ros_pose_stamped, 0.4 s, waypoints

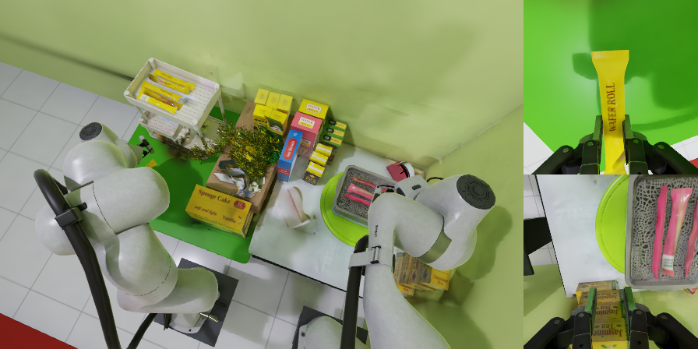R 372 -279 325, 0 0 -100, 100 -5 0, 35. L 317 638 73, -1 0 -100, -44 -90 1, 25. Camera 107 26 1134, 33 12 -93, 34 -94 0
right_pose: {position: {x: 0.3716, y: -0.2793, z: 0.3251}, orientation: {x: -0.724, y: -0.690, z: 0.002, w: 0.002}}
right_gripper: {position: 0.0354}
left_pose: {position: {x: 0.3166, y: 0.6383, z: 0.0730}, orientation: {x: 0.974, y: -0.227, z: -0.007, w: 0.002}}
left_gripper: {position: 0.0253}

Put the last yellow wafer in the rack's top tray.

right_pose: {position: {x: 0.3716, y: -0.2793, z: 0.3251}, orientation: {x: -0.725, y: -0.689, z: 0.002, w: 0.001}}
right_gripper: {position: 0.0352}
left_pose: {position: {x: 0.3818, y: 0.6040, z: 0.2358}, orientation: {x: 0.988, y: -0.157, z: 0.003, w: 0.001}}
left_gripper: {position: 0.0249}
